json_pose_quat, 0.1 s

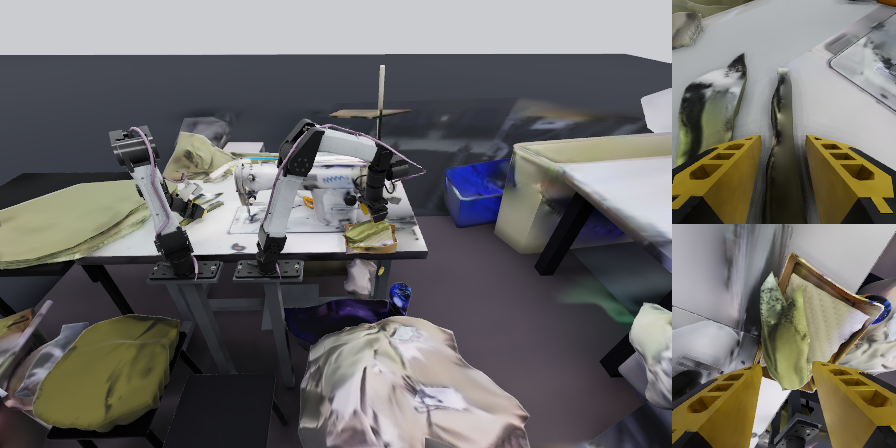R 157 -461 101, 7 2 -100, -90 -43 -7, 50. L 326 190 19, 57 -51 -64, -65 -76 1, 44. Camera -680 -323 712, 79 -2 -61, -2 -100 0
{"right": {"position": [0.157, -0.461, 0.101], "rotation": [0.028, -0.845, 0.534, -0.022], "gripper": 0.050}, "left": {"position": [0.326, 0.190, 0.019], "rotation": [0.153, 0.851, -0.314, 0.393], "gripper": 0.044}}

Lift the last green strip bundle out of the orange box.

{"right": {"position": [0.156, -0.470, 0.068], "rotation": [0.031, -0.854, 0.518, -0.018], "gripper": 0.049}, "left": {"position": [0.320, 0.189, 0.029], "rotation": [0.161, 0.854, -0.311, 0.385]}}
